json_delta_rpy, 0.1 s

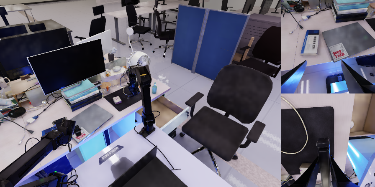R 319 -433 293, -2 -4 -100, -100 6 2, 24. L 216 164 367, 73 -11 -67, -16 -99 -1, 86. Camera -497 217 1124, 59 -52 -62, -67 -75 0

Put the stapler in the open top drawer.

{"right": {"position": {"x": 0.3, "y": -0.7, "z": 0.2}, "grip": 0.04}, "left": {"grip": 1.00}}
